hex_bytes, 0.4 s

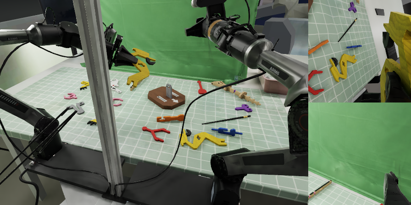R 154 120 671, -10 2 99, 97 -20 11, 24. L -72 243 654, 91 41 10, 42 -82 -38, 8. Camera 531, 0 54 84, 100 0 0

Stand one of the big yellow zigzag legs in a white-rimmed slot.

75E7DC6AE8198B6550C5358D9147C47D361E74FFFF
